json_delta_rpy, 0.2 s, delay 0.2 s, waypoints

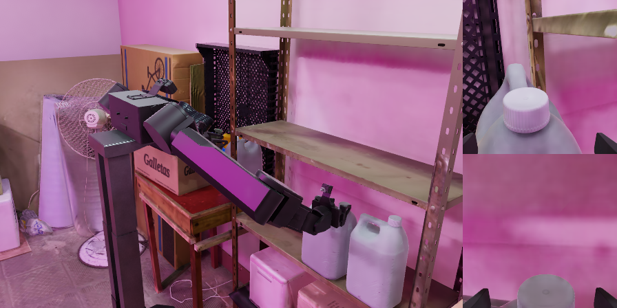R 482 -469 239, 99 12 2, 12 -99 0, 61. L 455 180 302, 94 -33 11, -33 -94 -5, 69. Camera -502 -1208 848, 55 76 -34, 81 -59 0

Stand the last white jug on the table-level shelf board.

{"right": {"position": {"x": -76.8, "y": -7.8, "z": 2.9}, "rotation": {"roll": 0.1, "pitch": 2.0, "yaw": -0.3}, "grip": 0.65}, "left": {"position": {"x": 50.3, "y": -9.4, "z": 4.1}, "rotation": {"roll": -0.1, "pitch": -0.6, "yaw": 1.1}, "grip": 0.70}}
